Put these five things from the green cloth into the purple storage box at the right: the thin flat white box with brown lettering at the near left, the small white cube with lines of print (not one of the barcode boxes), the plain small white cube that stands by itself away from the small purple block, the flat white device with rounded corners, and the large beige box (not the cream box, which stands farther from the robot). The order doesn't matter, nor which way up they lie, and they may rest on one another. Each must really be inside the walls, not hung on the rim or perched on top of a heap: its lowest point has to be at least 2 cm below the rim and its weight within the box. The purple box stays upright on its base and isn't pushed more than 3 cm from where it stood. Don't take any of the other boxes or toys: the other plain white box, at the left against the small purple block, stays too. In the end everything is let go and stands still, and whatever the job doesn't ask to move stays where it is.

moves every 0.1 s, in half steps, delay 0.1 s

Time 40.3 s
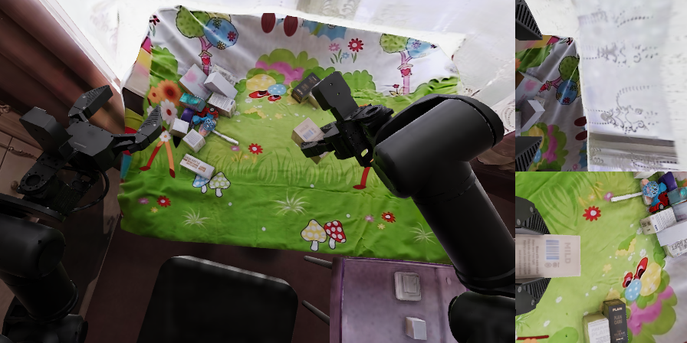C573 R537659314474591533578499562047e583601223 L443628332537526589592502461108e399657212

R555504380501528502490e547522391
R561504381500530500490
R563506378498532501490
R563508376498532501490
R563510373497530499490e549322331
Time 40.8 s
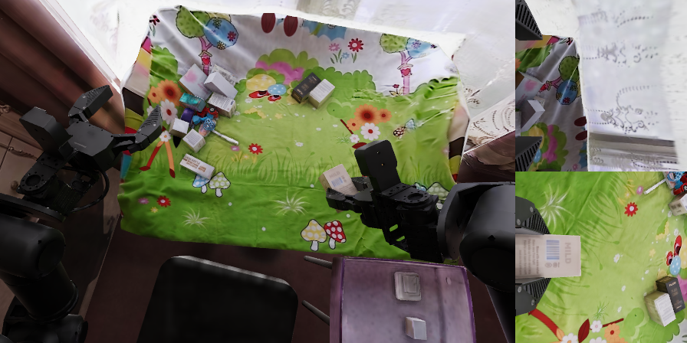C573 R551658284482590540592500539047e593601194 L443628332537526589592502461108e399657212

R553514388496524497490e520244371
R540514408493516495490e488274428
R551516389491522496490e454310431
R560510375495526498490
R564508366497528499490
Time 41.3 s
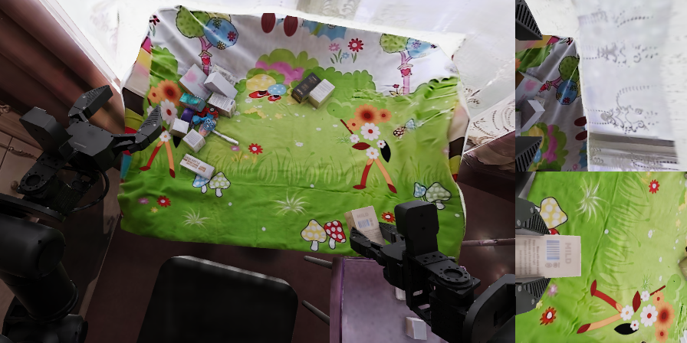C573 R563659259491590542598501519046e594556166 L443628332537526589592502461108e399657212

R564506371499528498490
R554526385497526499490
R546544400498522501490
R529578429499518503490
R518606451496518502490
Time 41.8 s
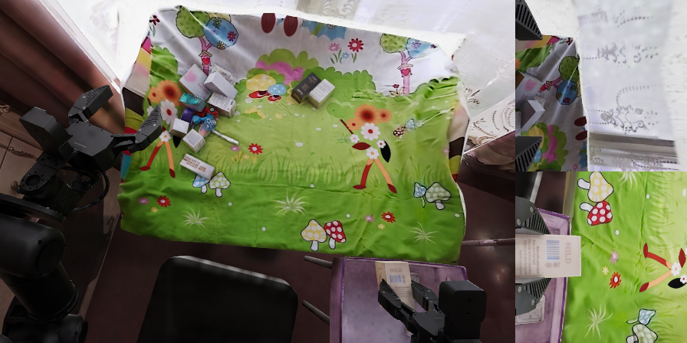C573 R577665232502590543600499499047e580541150 L443628332537526589592502461108e399657212

R500624473497512504490
R495630487497504504490
R493614490
R494594492
R497570495
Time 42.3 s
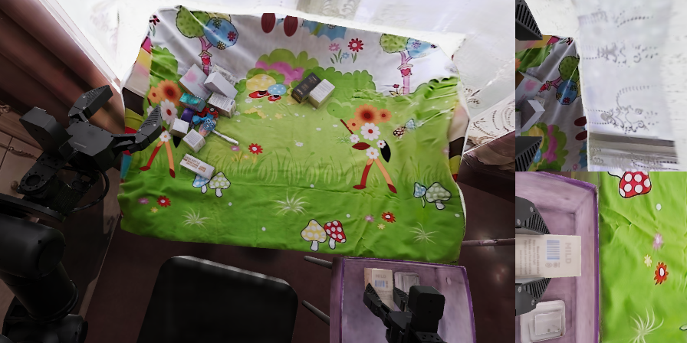C573 R579693228504590543600500492047e593561157 L443628332537526589592502461108e399657212

R499556494
R500540496
R497530495
R498516496
R500508496
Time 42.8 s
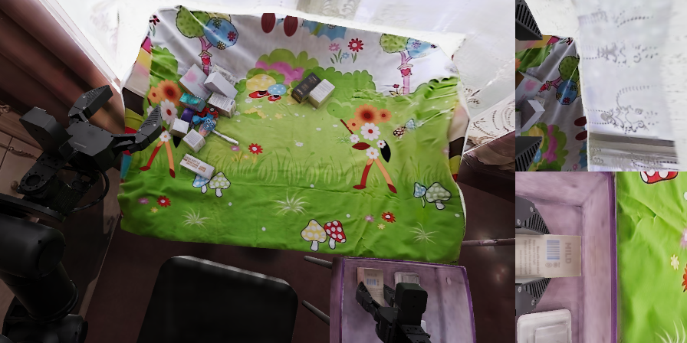C573 R578704228503591542600500492047e596571161 L443628332537526589592502461108e399657212

R501502497
R500502496
R498502496
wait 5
R500500500500500500517
R500500500500500500517
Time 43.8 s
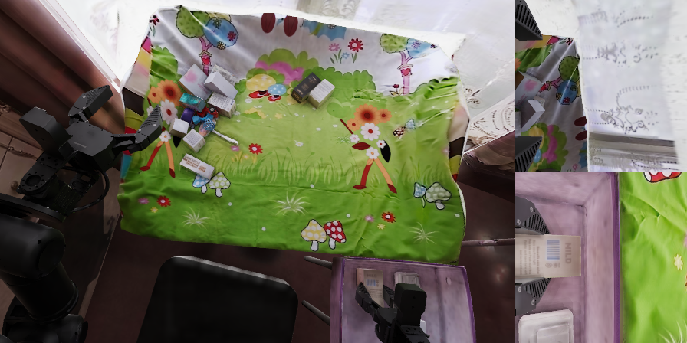C573 R578705227503591542600500492048e596572161 L443628332537526589592502461108e399657212

R500500500500500500513
R500500500500500500505
hold
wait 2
R500478500
R500456500
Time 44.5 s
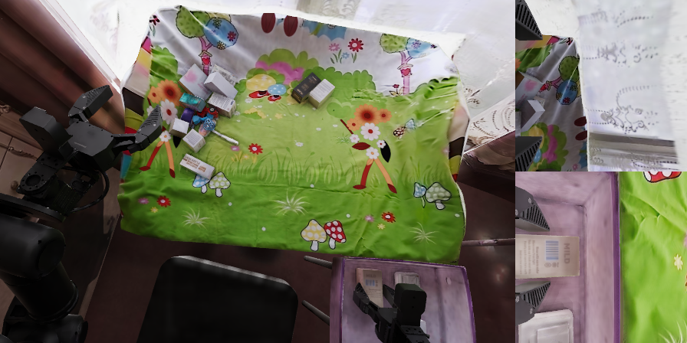C573 R578704227503591542600500492062e596570160 L443628332537526589592502461108e399657212

R503416501
R502386504
R500370509504498498500
R496366513504494498500
R476388528504490498500
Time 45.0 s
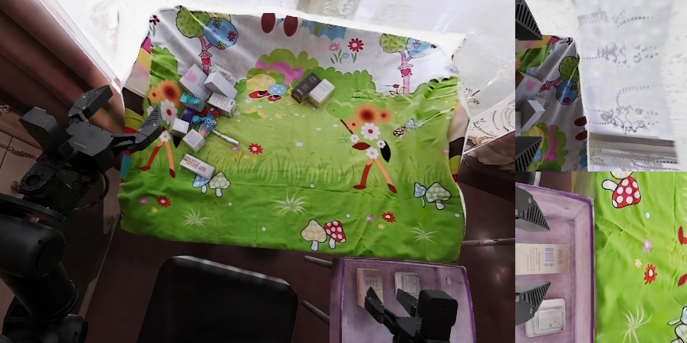C573 R577679227502591542600501493062e588551154 L443628332537526589592502461108e399657212

R458408546504486498500
R424444566504482500500
R409468585505478497500
R390488588505474502500
R389492590505474502500
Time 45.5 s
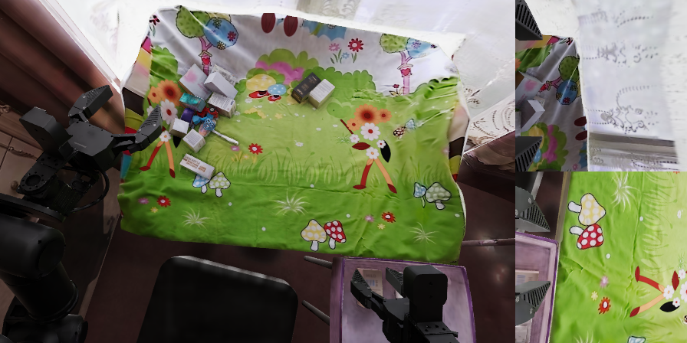C573 R561663242498590544600499507062e586548156 L443628332537526589592502461108e399657212

R386496589506474504500
R387494596509472504500
R388494593506472504500
R384492595507472505500
R382488598509472509500
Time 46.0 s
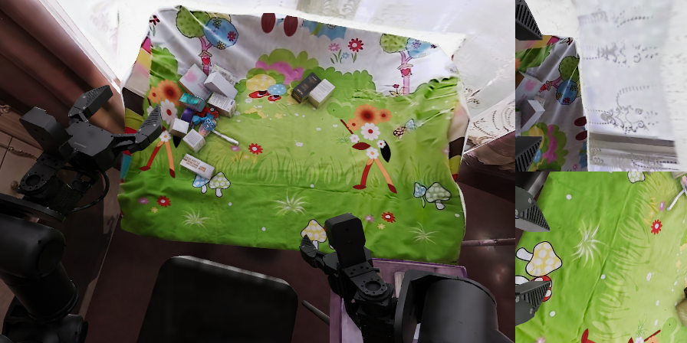C573 R535664263487588545595498530062e598587179 L443628332537526589592502461108e399657212

R385488597508472507500
R388490593505472506500
R387490591505470504500
R392492593506472504500
R391492589506474504500
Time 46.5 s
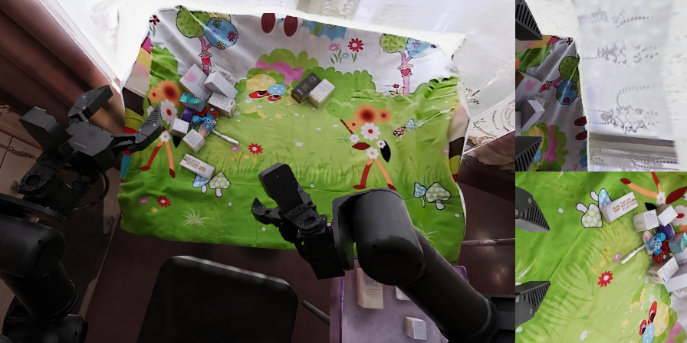C573 R506663286472585544584500554062e582616211 L443628332537526589592502461108e399657212

R393494586504476503500
R393494586502476504500
R395494585504478503500
R395494585503482501500e428456584
R407496572501486502500e438448572
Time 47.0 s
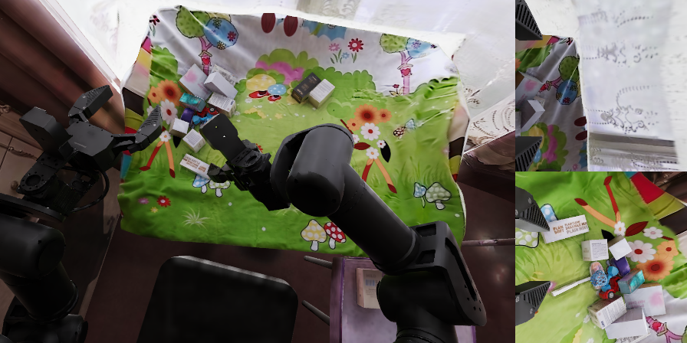C573 R478662309460582540571501570062e562616235 L443628332537526589592502461108e399657212

R426496567502488499500
R451500545501492497500
R465498529
R485500514
R496498505e502488504
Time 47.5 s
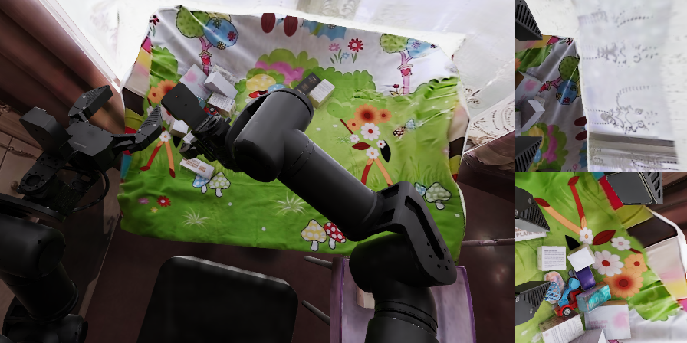C573 R463661321457582538566500575062e550608246 L443628332537526589592502461108e399657212

Re507490501
R505500502
hold
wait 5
R496518506501498502491
R492538511501498502491
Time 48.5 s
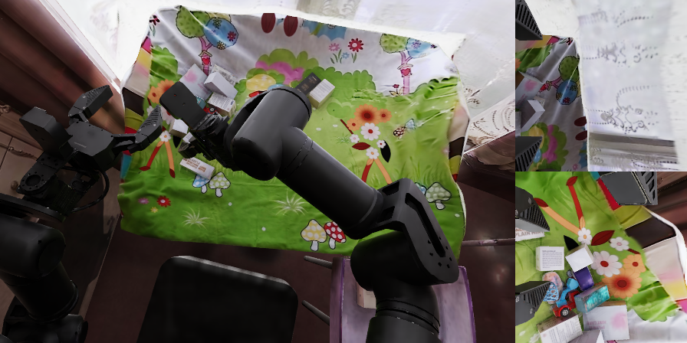C573 R463662322457582538566500575061e550607247 L443628332537526589592502461108e399657212

R491554509499500498493
R486558507
R485550505
R489544505
R489536505
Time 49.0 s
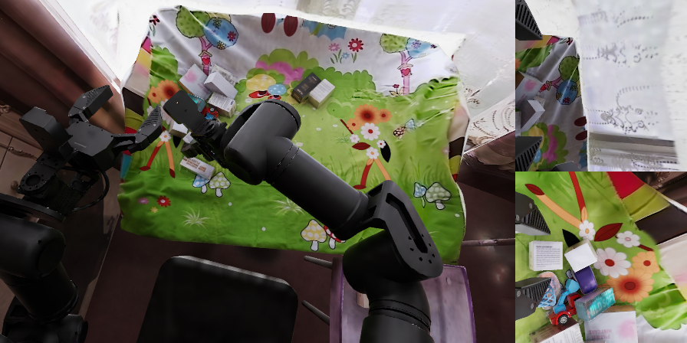C573 R460673325457582538566500576054e547610247 L443628332537526589592502461108e399657212

R490532503
R491526500
R491522500
R492518502
R494516501
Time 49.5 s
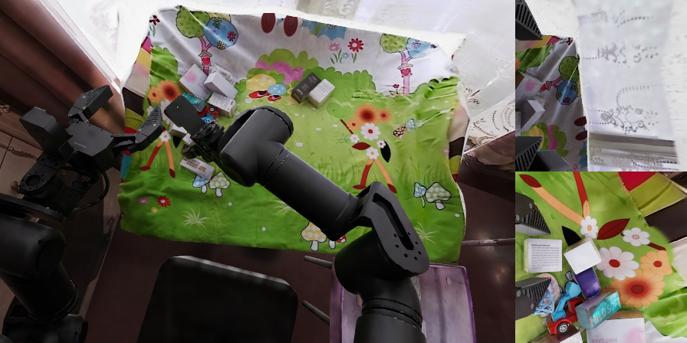C573 R459680327457582538566500576054e545612247 L443628332537526589592502461108e399657212

R496510500
R496506497
R496502497
R496502497
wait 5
R500500500500500500465
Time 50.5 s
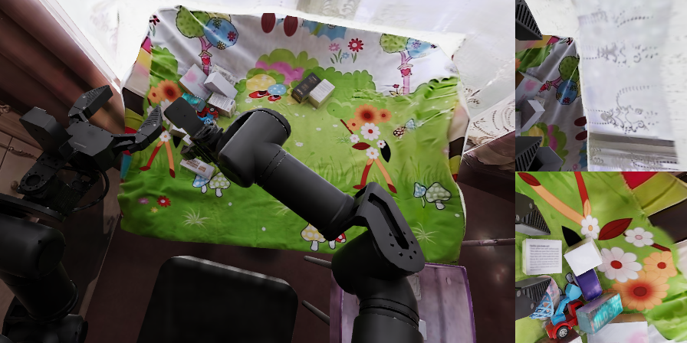C573 R458681327457582538565500576054e544612247 L443628332537526589592502461108e399657212

R500500500500500500465
R500500500500500500474
R502502499500500500484
R502502499500500500484
R502502499500500500484
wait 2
R504486498
R504468495e511478508
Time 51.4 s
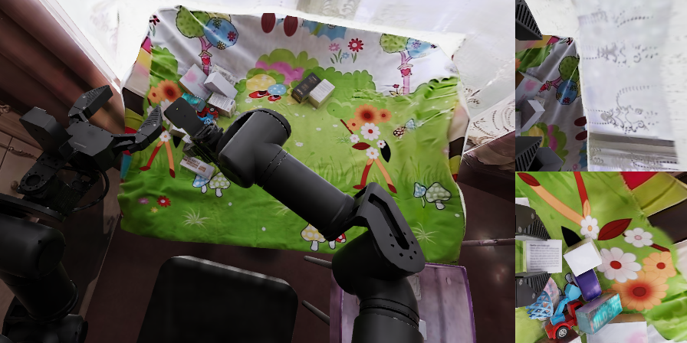C573 R458681326457582538565500576035e544612247 L443628332537526589592502461108e399657212

R507434496e516466510
R511412499
R516414492
R521426485
R523452484
